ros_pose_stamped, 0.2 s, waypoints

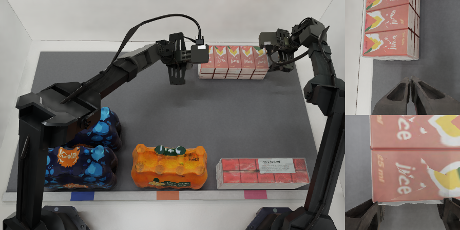R 587 -361 61, 10 29 -95, 99 0 10, 55. L 513 -65 149, 39 -52 -76, -89 -1 -45, 0. Camera 5 -2 852, 42 -1 -91, 0 -100 1
right_pose: {position: {x: 0.5867, y: -0.3611, z: 0.0614}, orientation: {x: -0.692, y: -0.704, z: -0.141, w: 0.069}}
right_gripper: {position: 0.0555}
left_pose: {position: {x: 0.5133, y: -0.0653, z: 0.1486}, orientation: {x: 0.621, y: -0.704, z: 0.345, w: 0.028}}
left_gripper: {position: 0.0000}

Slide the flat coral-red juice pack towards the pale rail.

right_pose: {position: {x: 0.5826, y: -0.3228, z: 0.0562}, orientation: {x: -0.684, y: -0.708, z: -0.140, w: 0.100}}
right_gripper: {position: 0.0547}
left_pose: {position: {x: 0.5537, y: -0.0509, z: 0.1255}, orientation: {x: 0.602, y: -0.707, z: 0.370, w: -0.013}}
